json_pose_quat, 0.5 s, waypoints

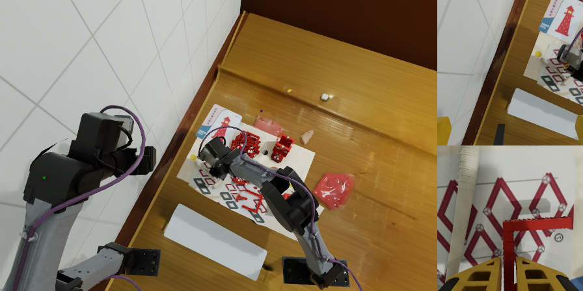R 356 30 29, 17 23 -96, 88 -47 4, 7. L 270 252 409, 48 -1 -88, 0 -100 1, 93. Camera 75 21 997, 36 1 -93, 5 -100 1
{"right": {"position": [0.356, 0.030, 0.029], "rotation": [0.053, -0.848, -0.510, -0.133], "gripper": 0.007}, "left": {"position": [0.270, 0.252, 0.409], "rotation": [0.004, 0.969, 0.002, 0.246], "gripper": 0.093}}

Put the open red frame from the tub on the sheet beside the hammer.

{"right": {"position": [0.355, 0.030, 0.018], "rotation": [0.048, -0.843, -0.518, -0.135], "gripper": 0.001}, "left": {"position": [0.269, 0.252, 0.409]}}
